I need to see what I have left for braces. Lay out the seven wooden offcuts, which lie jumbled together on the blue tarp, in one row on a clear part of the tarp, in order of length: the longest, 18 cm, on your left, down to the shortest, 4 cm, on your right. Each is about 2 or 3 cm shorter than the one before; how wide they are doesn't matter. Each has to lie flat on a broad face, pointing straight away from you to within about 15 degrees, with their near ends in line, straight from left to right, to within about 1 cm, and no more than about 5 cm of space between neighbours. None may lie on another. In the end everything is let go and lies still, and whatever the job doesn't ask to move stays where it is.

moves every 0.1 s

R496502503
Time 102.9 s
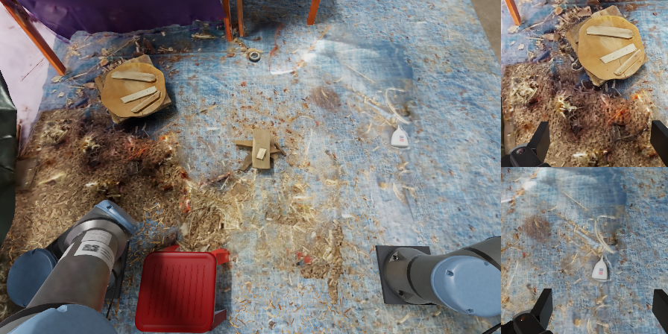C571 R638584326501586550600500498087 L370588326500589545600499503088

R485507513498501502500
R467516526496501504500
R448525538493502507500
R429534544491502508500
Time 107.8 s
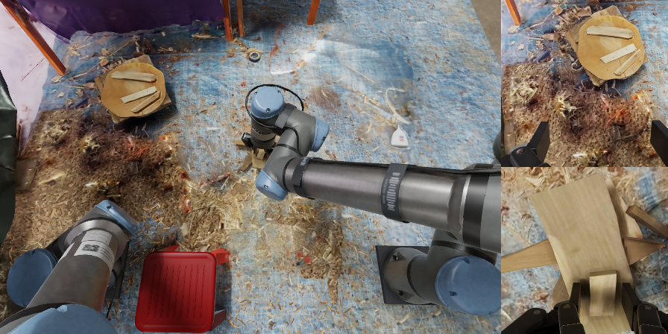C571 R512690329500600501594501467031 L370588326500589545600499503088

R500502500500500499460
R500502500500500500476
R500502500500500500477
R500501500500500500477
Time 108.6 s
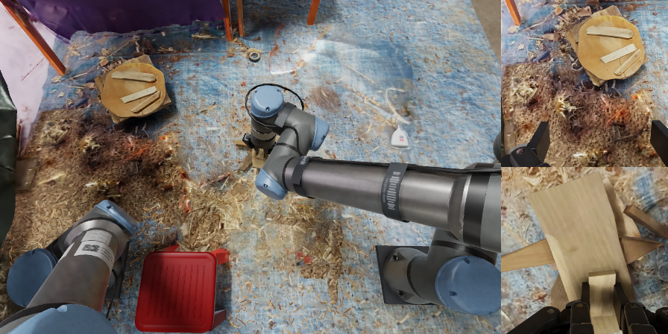C571 R513689329500600500594500467023 L370588326500589545600499503088

R499481500
R499485500
R499492501
R499496501
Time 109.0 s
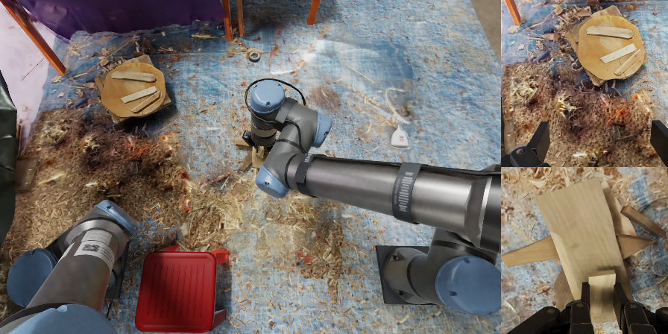C571 R513685329500600500594500467023 L370588326500589545600499503088

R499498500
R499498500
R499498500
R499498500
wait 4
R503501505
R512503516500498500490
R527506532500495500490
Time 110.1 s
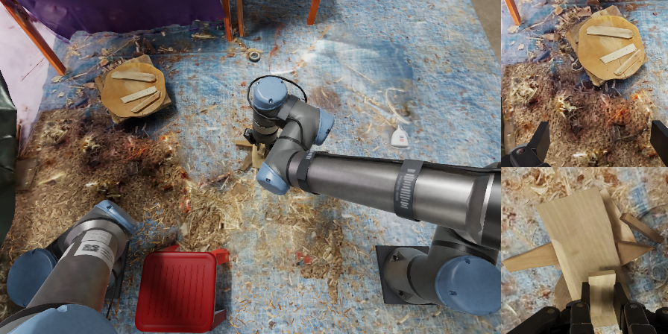C571 R515684332499600501595501468023 L370588326500589545600499503088

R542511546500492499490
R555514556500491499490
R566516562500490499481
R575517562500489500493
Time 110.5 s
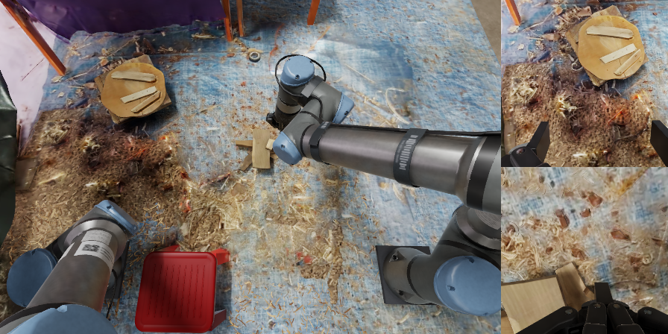C571 R535689352500600501598500479000 L370588326500589545600499503088

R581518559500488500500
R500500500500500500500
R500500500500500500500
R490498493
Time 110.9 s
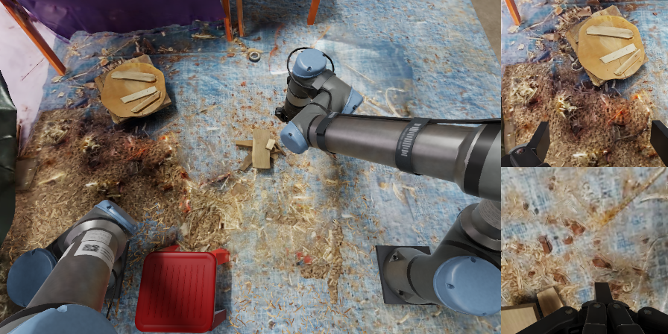C571 R539689356499600501598501482000 L370588326500589545600499503088

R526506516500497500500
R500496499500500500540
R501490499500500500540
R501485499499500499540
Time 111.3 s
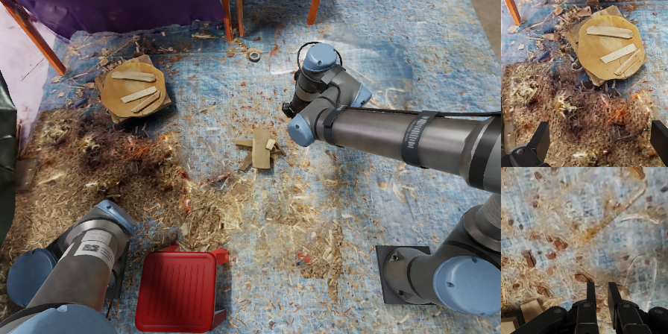C571 R546689361499600501599501485014 L370588326500589545600499503088

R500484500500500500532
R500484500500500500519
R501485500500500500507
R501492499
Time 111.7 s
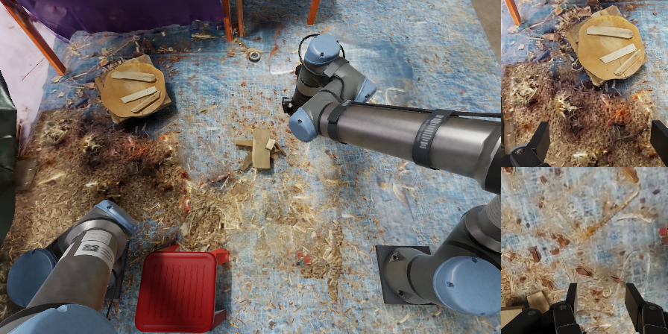C571 R546683361499600501599501485045 L370588326500589545600499503088

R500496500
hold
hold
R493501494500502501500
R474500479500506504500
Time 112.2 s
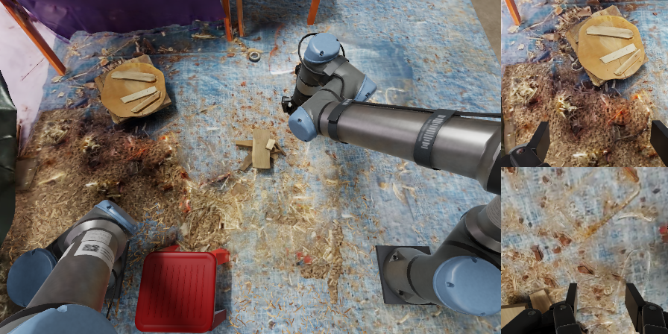C571 R544682360499600501599502483045 L370588326500589545600499503088

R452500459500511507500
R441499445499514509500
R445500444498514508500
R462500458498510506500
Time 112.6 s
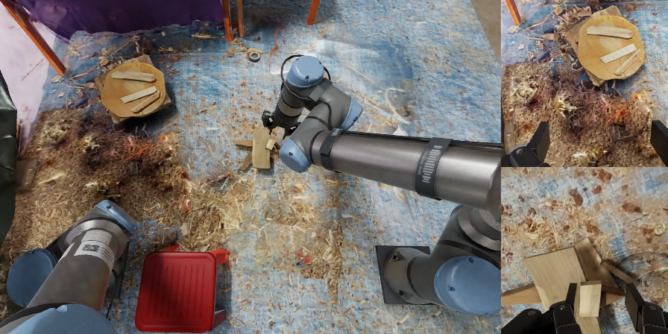C571 R526682344489599501595510469045 L370588326500589545600499503088

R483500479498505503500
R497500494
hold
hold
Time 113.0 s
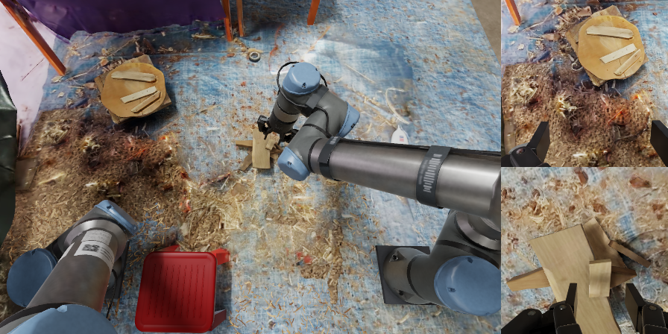C571 R522682338487599500593512465045 L370588326500589545600499503088

hold
R500507501
R498519501501501500500
R498525500
R499518499
R500507499
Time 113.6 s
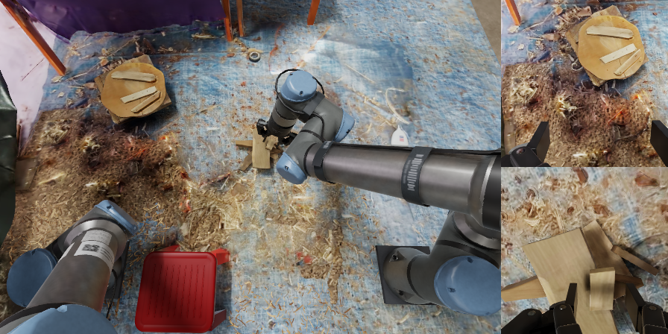C571 R521687339486599501592513464045 L370588326500589545600499503088

R501502499
R501502499
R501502499
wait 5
R499504500
R499507500
R499507500
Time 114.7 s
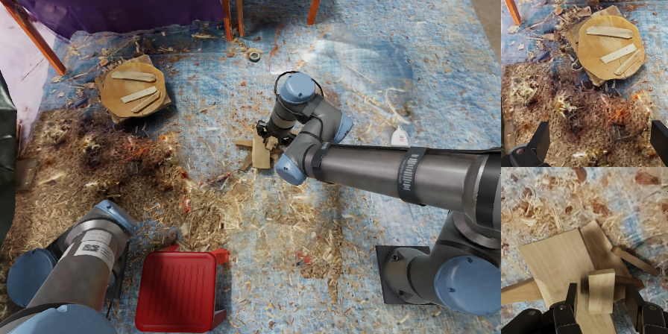C571 R521689338487599501592513464045 L370588326500589545600499503088

R499504500
R499503500
R499502500500500501460
R500501500500500501460
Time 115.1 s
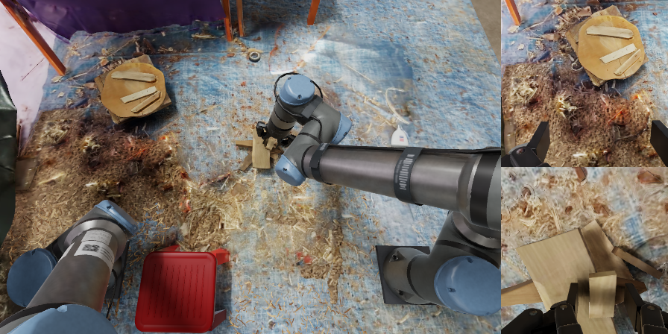C571 R521690338486599501592513464036 L370588326500589545600499503088

R500500500500500501460
R501499501500500500471
R500499501500500500477
R501499500500500500477
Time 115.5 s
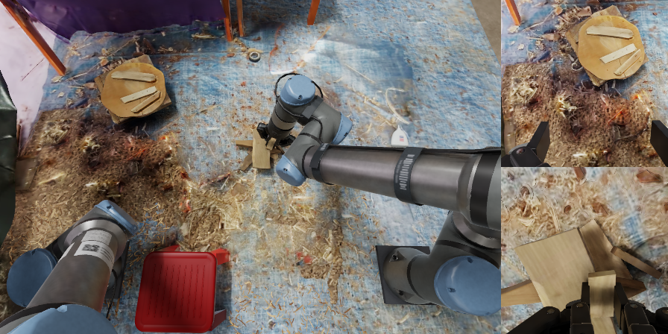C571 R521691338486599501592513464023 L370588326500589545600499503088

R499497501500500500477
R500495501
R500490500
R500485500
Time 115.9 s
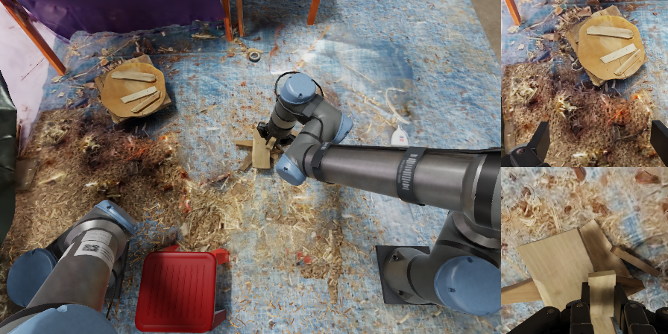C571 R521689338486599500592513464023 L370588326500589545600499503088

R499481500
R499485501
R499491501
R499497500
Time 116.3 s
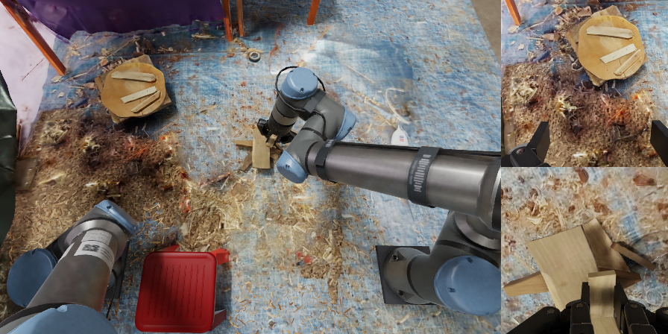C571 R521685338486599500592513464023 L370588326500589545600499503088

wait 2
R503500504
R513502514501497499490
R528506529502494498490
R543511542502491496490
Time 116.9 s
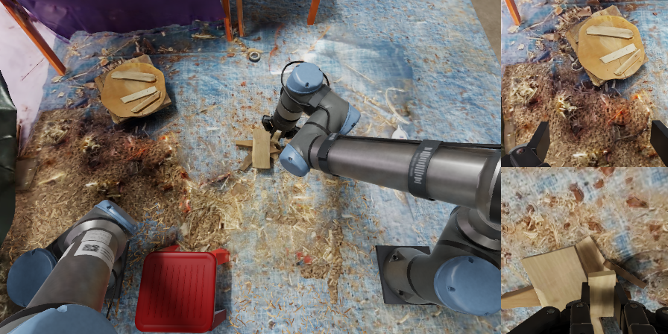C571 R525685343487599501594513467023 L370588326500589545600499503088

R556515550502490495490
R565517553501488494490
R572518552501487494490
R574517548500487494490
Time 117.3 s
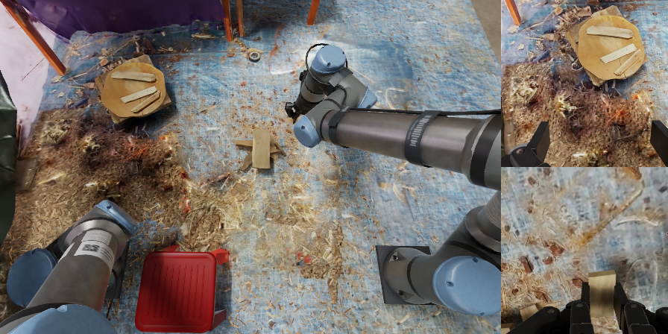C571 R547691361493600502598507482023 L370588326500589545600499503088

R573516542500488494490
R566514534499489495490
R553512524499491496490
R533508514499494498490
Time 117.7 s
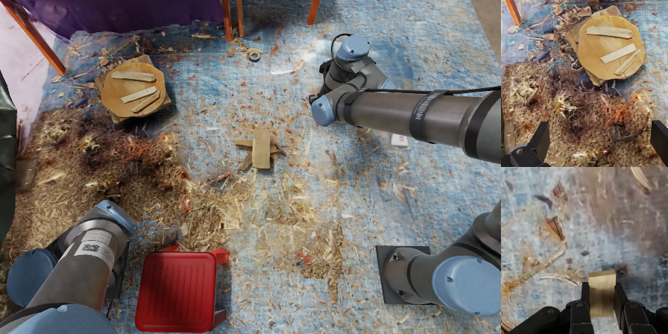C571 R573696375500600501600500497023 L370588326500589545600499503088

R515504506
R504501502
hold
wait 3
R500506500
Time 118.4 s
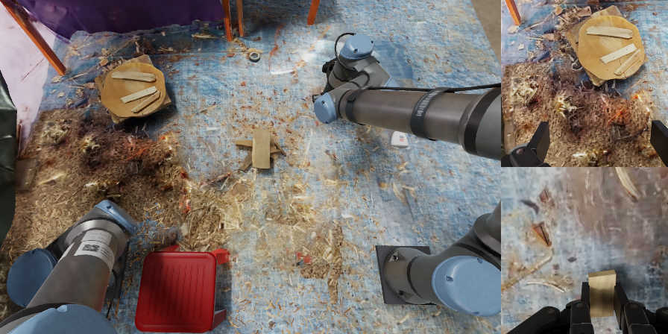C571 R575697376500600500600500498023 L370588326500589545600499503088

R500511500
R500512500
R500510499
R500508499
